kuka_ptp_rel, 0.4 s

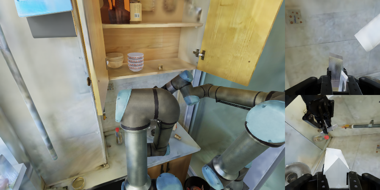R joints 95 -102 118 -145 -67 68, 500 72 545, 54 45 -71, 60 39 70, 34. L joints 74 -76 150 -237 -88 -176, 513 215 417, 93 -23 -30, -25 -96 -6, 23. Camera -269 436 1055, 82 -31 -49, -35 -94 0

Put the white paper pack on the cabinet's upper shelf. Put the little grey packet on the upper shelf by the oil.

R: PTP_REL {A1 -4.16, A2 -13.01, A3 1.43, A4 3.63, A5 2.90, A6 11.64}
R: GRIP(0.0)
L: PTP_REL {A1 -2.67, A2 -20.94, A3 -4.50, A4 24.70, A5 1.20, A6 -1.07}
L: GRIP(0.0)
